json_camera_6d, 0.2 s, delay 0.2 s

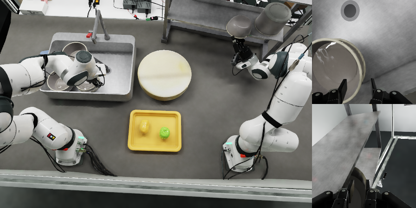R 489 -425 1190, -67 -67 -32, -48 72 -50, 26. L -393 -126 1197, -17 26 95, 83 55 0, 47. Camera 1220, 1 -35 -94
{"right": {"position": [0.489, -0.425, 1.190], "rotation": [-0.568, 0.176, 0.804, -0.482, 0.721, -0.498], "gripper": 0.026}, "left": {"position": [-0.393, -0.126, 1.197], "rotation": [0.523, -0.793, 0.312, 0.834, 0.551, 0.001], "gripper": 0.047}}

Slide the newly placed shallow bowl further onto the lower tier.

{"right": {"position": [0.504, -0.373, 1.186], "rotation": [-0.332, 0.227, 0.916, -0.618, 0.681, -0.393], "gripper": 0.026}, "left": {"position": [-0.399, -0.122, 1.239], "rotation": [0.527, -0.792, 0.309, 0.828, 0.560, 0.022], "gripper": 0.046}}
